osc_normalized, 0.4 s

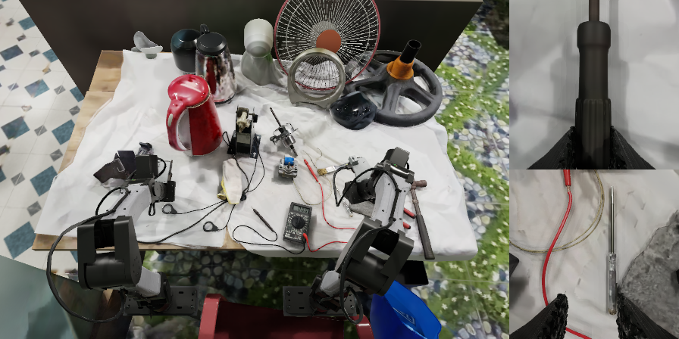R 301 -336 108, 31 19 -93, 30 -95 -9, 34. L 335 259 33, 42 -1 -91, -2 -100 0, 22. Camera -101 -21 968, 49 -2 -87, 0 -100 2

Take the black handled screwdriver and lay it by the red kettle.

[-0.006, -0.073, -0.017, -0.092, -0.015, 0.013, 0.27, 0.008, 0.002, -0.034, 0.000, 0.000, 0.000, 1.00]
